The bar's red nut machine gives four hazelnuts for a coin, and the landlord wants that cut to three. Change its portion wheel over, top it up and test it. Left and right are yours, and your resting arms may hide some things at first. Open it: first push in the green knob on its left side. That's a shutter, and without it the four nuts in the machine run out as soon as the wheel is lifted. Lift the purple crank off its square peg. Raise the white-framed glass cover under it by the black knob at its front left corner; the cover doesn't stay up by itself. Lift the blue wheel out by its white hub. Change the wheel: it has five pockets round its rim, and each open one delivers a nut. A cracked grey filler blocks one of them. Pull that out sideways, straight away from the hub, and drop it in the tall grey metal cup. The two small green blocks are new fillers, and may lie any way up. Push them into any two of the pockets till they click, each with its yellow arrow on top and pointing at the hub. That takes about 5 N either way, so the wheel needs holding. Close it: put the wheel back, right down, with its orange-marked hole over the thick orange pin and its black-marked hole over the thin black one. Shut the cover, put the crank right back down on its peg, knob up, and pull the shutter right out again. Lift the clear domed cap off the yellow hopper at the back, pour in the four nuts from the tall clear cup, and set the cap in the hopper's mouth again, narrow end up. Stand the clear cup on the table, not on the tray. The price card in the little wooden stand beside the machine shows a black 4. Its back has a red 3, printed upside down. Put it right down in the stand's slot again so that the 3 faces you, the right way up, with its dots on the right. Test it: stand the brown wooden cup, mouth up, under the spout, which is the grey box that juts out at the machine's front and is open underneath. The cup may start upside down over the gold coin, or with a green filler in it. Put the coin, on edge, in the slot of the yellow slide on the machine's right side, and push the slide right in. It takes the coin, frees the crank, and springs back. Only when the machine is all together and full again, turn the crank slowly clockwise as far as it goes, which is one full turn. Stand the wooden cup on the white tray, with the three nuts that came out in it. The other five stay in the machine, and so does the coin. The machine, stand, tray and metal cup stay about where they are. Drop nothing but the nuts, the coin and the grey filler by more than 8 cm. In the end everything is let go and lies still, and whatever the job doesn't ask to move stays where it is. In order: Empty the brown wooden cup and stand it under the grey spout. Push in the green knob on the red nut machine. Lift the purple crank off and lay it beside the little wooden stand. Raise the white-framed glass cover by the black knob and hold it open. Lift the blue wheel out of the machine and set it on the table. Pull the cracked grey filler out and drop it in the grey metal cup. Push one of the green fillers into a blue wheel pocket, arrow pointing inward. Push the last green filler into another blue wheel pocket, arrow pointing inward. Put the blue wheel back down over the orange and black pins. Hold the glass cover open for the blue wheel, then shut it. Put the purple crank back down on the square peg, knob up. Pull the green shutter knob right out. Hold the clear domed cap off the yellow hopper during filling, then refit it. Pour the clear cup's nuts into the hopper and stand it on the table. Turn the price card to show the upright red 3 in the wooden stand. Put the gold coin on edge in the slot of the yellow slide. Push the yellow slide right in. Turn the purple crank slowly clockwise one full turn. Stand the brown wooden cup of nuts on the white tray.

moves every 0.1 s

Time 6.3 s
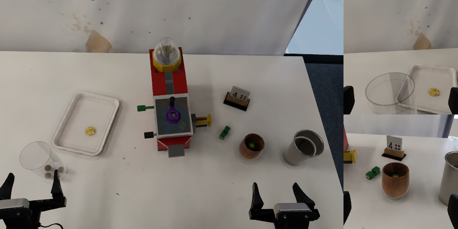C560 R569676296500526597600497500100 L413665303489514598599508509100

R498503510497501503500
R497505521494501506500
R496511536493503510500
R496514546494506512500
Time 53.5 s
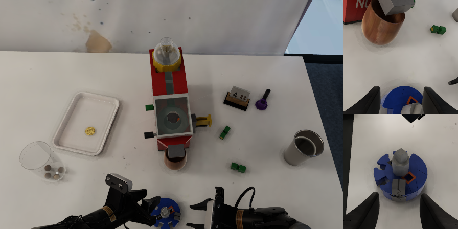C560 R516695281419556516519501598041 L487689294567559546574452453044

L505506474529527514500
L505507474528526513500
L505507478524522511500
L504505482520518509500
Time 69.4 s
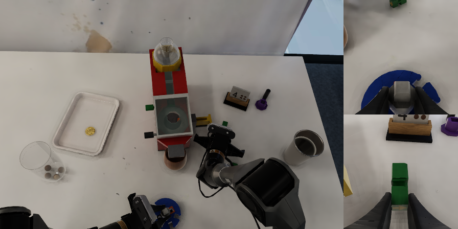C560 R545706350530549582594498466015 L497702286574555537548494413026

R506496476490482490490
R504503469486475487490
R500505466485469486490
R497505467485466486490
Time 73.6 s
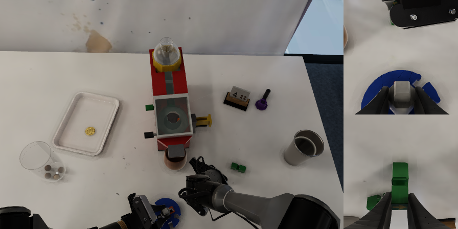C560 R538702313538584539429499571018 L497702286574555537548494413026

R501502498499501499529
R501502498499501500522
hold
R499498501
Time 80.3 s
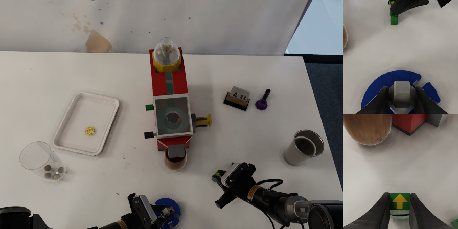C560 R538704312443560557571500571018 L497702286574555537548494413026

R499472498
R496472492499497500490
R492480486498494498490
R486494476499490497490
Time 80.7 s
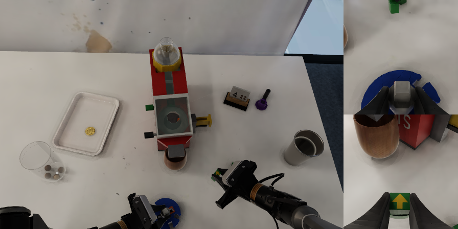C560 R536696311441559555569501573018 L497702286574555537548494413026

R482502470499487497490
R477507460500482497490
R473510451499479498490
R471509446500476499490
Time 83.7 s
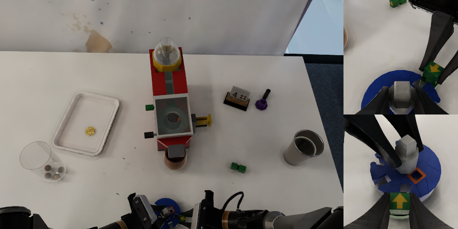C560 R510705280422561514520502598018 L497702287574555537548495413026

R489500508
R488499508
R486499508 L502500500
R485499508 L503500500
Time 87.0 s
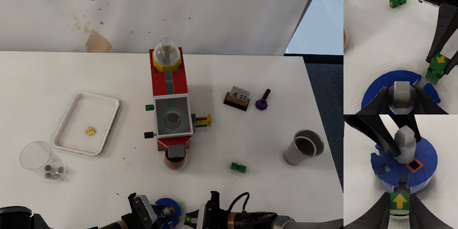C560 R514704280423562515521501598018 L497702287574555538548494413026

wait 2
R499499499
hold
R499499499
hold
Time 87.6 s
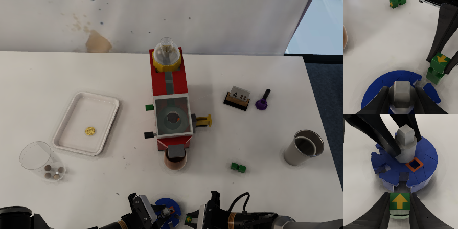C560 R514704280423562515521502598018 L497702287574555538548495413026

hold
hold
hold
hold
R499501503500500501490
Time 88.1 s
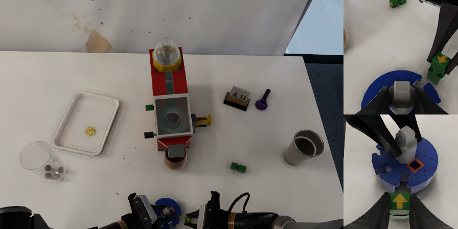C560 R514704279423562515521502598018 L497702287574555538548495413026

R498501506501500501490
R498502505
R499501504
R499500505
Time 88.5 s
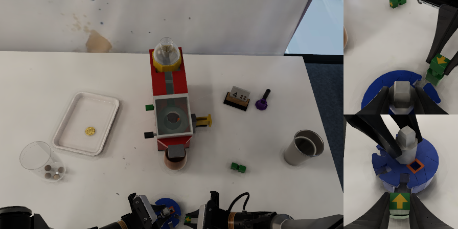C560 R514704280422561515520502598018 L497702287574555538548495413026

R499500504
R499500504
R499500504
R499500504
R499500503
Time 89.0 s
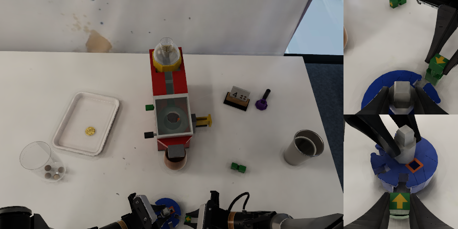C560 R514704280422561515520502598018 L497702287574555538548495413026

R499499503
R499499502
hold
hold
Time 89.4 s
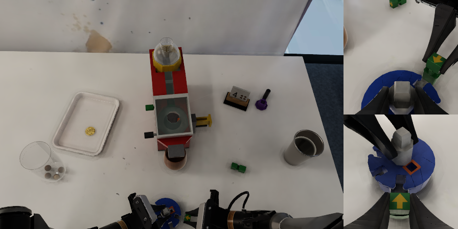C560 R514704281422561516521501598018 L497702287574555538548495413026

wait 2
R496500500
R493501501
R491501502
R491502502
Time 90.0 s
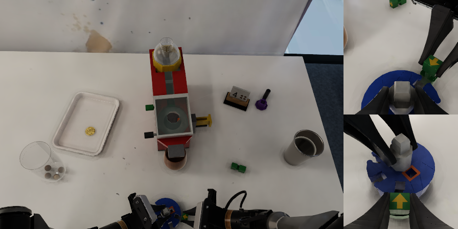C560 R512704281422560516521502598018 L497702287574555538548495413026

R491502502
R491502502
R490501503
R489500503
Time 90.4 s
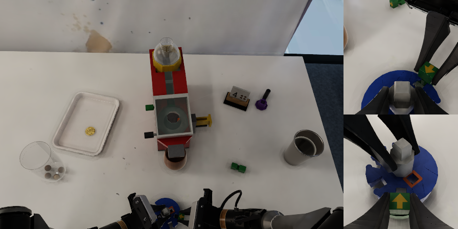C560 R509705282423561515521502598018 L497702287574555538548495413026

R489500504
R488499504
R491499503
R495500502
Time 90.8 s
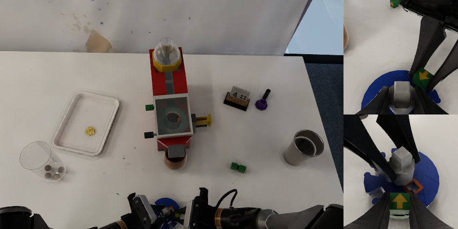C560 R506705282423561516521502598018 L497702287574555538548495413026

R498500502
R498499501
R498499501
R498499501
R498499501
R498499501
R498499501501500500514
R498499501501500501510
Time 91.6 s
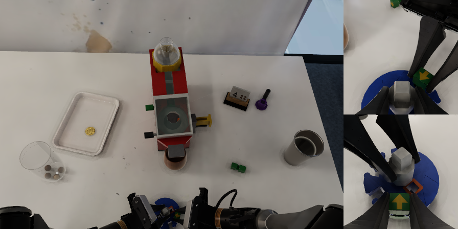C560 R506705283423561516522502598024 L497702287574555538548495413026

R498499501501500500507
hold
hold
hold
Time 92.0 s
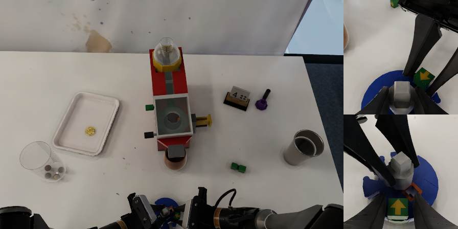C560 R505704283422561516521501598027 L497702287574555538548495413026

R510490498
R519478497
R523478499496507500516
R525487500493512499516
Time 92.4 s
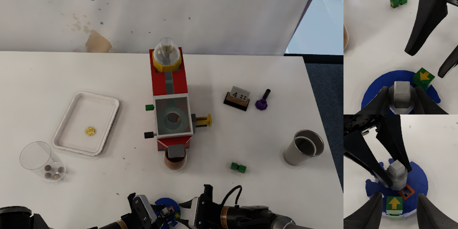C560 R508698283421559518522500597034 L497702287574555538548495413026

R525498507488522500509
R524503514485530501500
R525507519482535502500
R526507523481538503500
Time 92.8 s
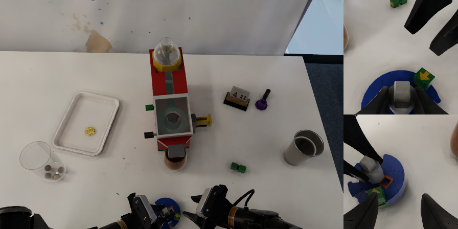C560 R515696287427561532549513586043 L497702287574555538548495413026

R526507522481538504500
R527507521481538504500
R528507521481538505500
R527506521481538505500
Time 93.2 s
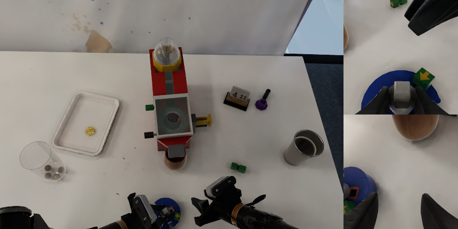C560 R522698294441566547578531555043 L497702287574555538548495413026

R526504522482538506500
R526503522482538507500
R526502520482538507500
R526502519482538507500
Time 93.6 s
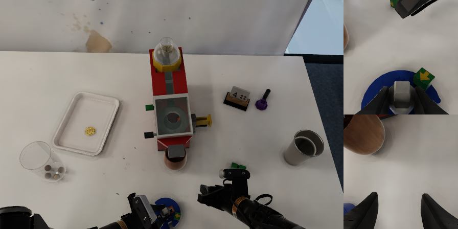C560 R530699301460573555589545506043 L497702287574555538548495413026

R527503517482538507500
R527504516481538507500
R527504514481538507500
R526504512480537507500
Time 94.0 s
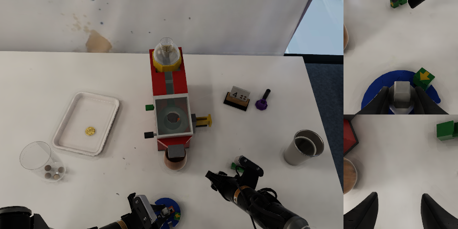C560 R537698307474580554580549466043 L497702287574555538548495413026

R526504510480537508500
R525503509480537508500
R525503508480537509500
R525502508480537509500
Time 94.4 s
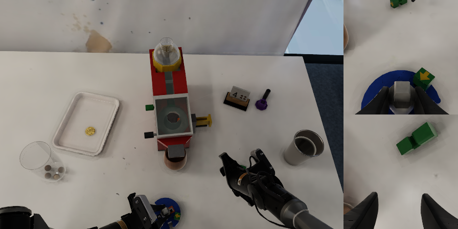C560 R544698311487588545553545428043 L497702287574555538548495413026

R525502507479536510500
R524501506479536511500
R523501506479535512500
R523501505479535512500
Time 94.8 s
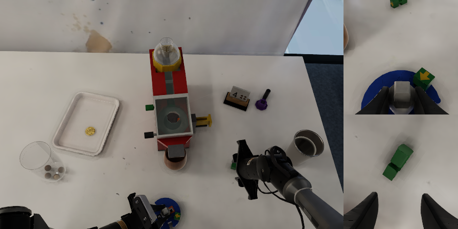C560 R552697316490595528510529405043 L497702287574555538548495413026

R522501505480533513500
R522501504480531513500
R517501502484525511500
R513501500486519509500
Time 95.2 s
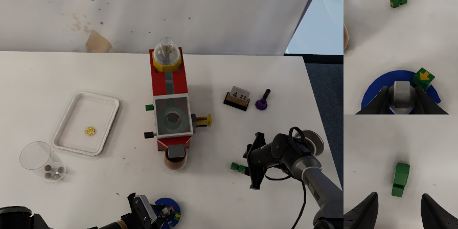C560 R559697320485598516476512404043 L497702287574555538548495413026

R509501499489514506500
R507501499491511505500
R505502497494507503500
R503502496496504502500
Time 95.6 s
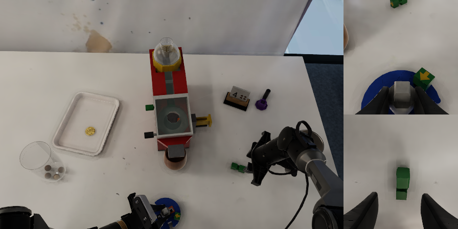C560 R562697321481598511466504406043 L497702287574555538548495413026

R501502496497502501500
R501501496
R501501496
R501501496
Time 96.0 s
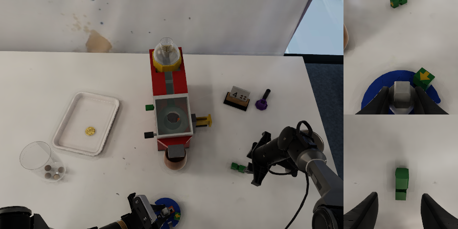C560 R562697321481598510465503406043 L497702287574555538548495413026

R501501497
R500501498
hold
hold
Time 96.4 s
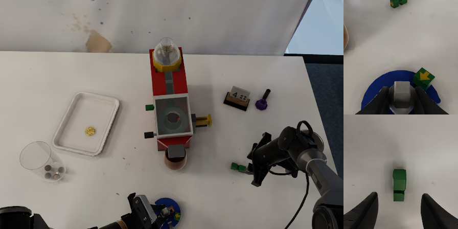C560 R562697320481598509464501407043 L497702287574555538548495413026

hold
R498510501
R496519503500501498500
R493527504
R492532504500501497500
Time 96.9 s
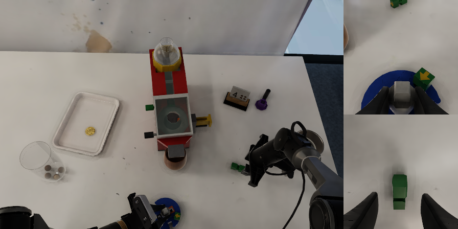C560 R561703321482598507463500407043 L497702287574555538548495413026

R493529502
R494525501
R496515501
R497508500
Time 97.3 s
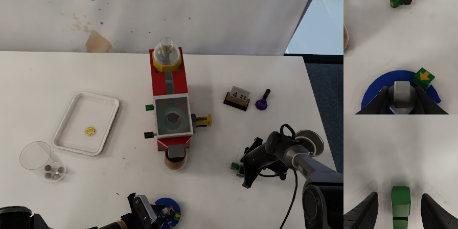C560 R559709322483598507462500407043 L497702287574555538548495413026

R498504499
R499503498
R499503498
R499503498
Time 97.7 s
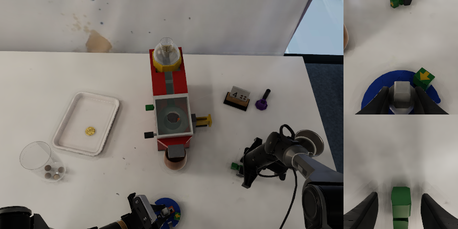C560 R559710322483598507462500408043 L497702287574555538548495413026

R499502498
hold
hold
hold
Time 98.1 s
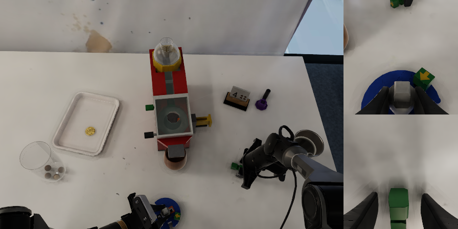C560 R559710321483598507462500407043 L497702287574555538548495413026

hold
R500500500500500500460 L500499500500500500517
R500500500500500500460 L500500500500500500517
R500500500500500500471 L500500500500500500511
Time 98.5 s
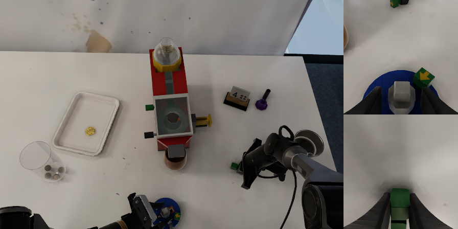C560 R559710321483598507462501407017 L497703287574555538548495413041

R500500500500500500483
R500500500500500500483
R500500500500500500483
R500484500 L490488495
R499469500 L481477490
R494461500504495499490 L476473488503501502500
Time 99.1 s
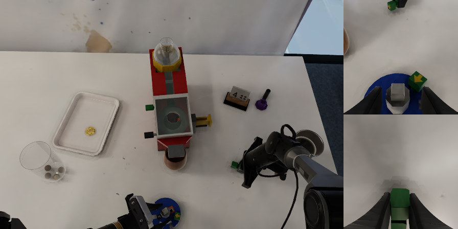C560 R558706321483598508462501407017 L495697285576553537547494412041

R489460499507489499490 L474477491505502504500
R480462498512481499490 L483483499512507506500
R473463498516475499490 L491487505518511508500
R468462497519470498490 L499487511526515510500
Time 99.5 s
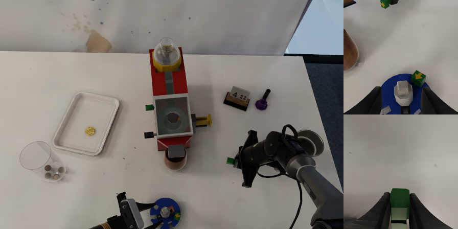C560 R551694321481596518482515403017 L491690284576552538540508409041

R466464494520469498490 L502485514532518511500
R465464493521469498490 L505483515535520512500
R465464493521469498490 L508480515537520511500
R465463495523470499490 L509479515537520511500
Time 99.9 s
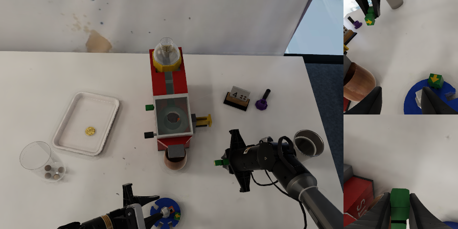C560 R539683317474592531518536408017 L493685289579548539516545412041

R465462494524470499490 L509478515537520511500
R464462494524471500490 L509477515537519510500
R464462493524471500490 L508477514538519510500
R465462492524472500490 L507477513538518510500
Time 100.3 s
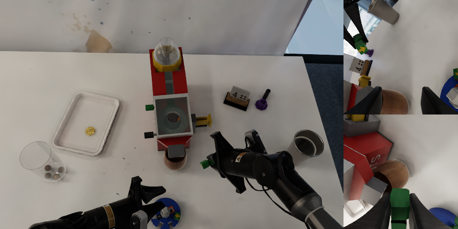C560 R529673314464584540543553427017 L495680293582543538494573432041

R466462492524473499490 L508477513538518510500
R471466494522477499490 L508477513538518510500
R475469496520481500490 L507476513538518510500
R481474500516487501490 L507478512538517510500
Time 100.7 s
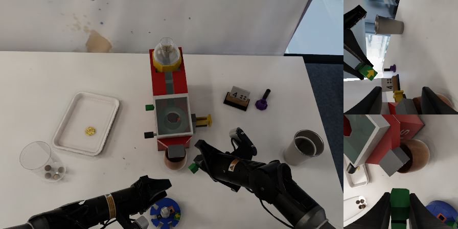C560 R519665310452575546562565457017 L498672297586536536471593475041

R486477501512490501490 L506479511538517510500
R491482503508495502490 L506479511538517510500
R495485504506498502490 L506480511538517511500
R497487504505499502490 L506481511537517511500
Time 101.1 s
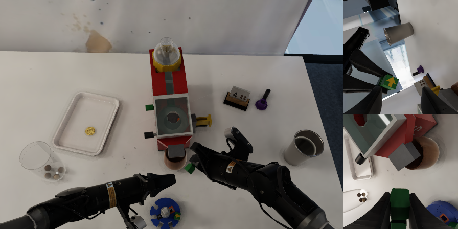C560 R516663309450573547565567464017 L501665300589531533461590521041

R497487504504500502490 L505483511536516511500
R498488504504500502490 L504486509530514509500
R498488505504500502490 L504489508525512507500
R499490504503500501490 L502492506518509505500
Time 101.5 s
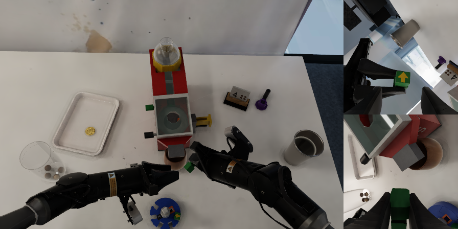C560 R516662310449572548564569466017 L503661302591529529460575553041

R499494503 L501495505513506504500
R500497502 L500498503508503502500
L500499502504502501500
L500500502
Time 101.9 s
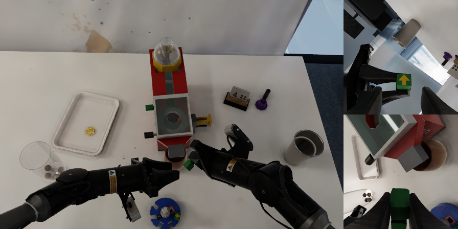C560 R515660310448570549564570467017 L503659303592529527461567563041

L500500503
L500500503
L499500503
hold
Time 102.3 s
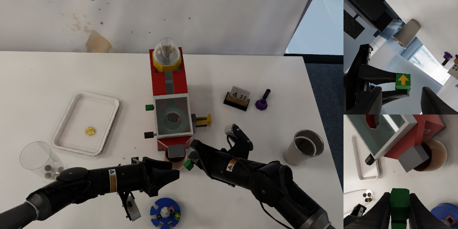C560 R515660310448570549563570467017 L503659303592529527461567563041

hold
hold
hold
L511502505
